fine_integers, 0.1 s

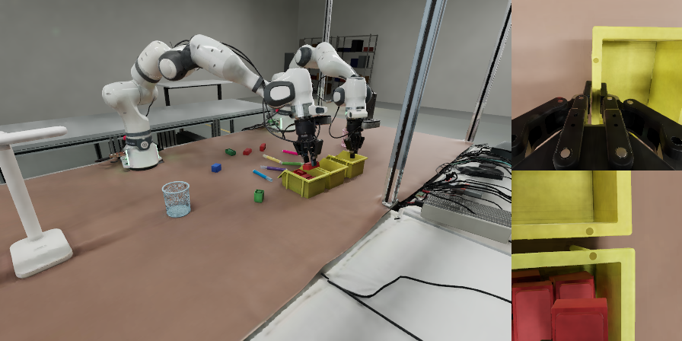R 718 -133 125, 28 -2 -96, 96 -7 28, 31. L 713 208 72, 14 -8 -99, -6 -100 7, 10. Camera 1295 -925 505, -69 61 -40, 66 75 0
71848,-13350,12539,21380,19940,2817,3116,71324,20824,7231,30604,-882,2262,1016

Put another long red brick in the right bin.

72706,-12934,11054,21373,19973,2858,27,71316,20823,7229,30604,-885,2257,43
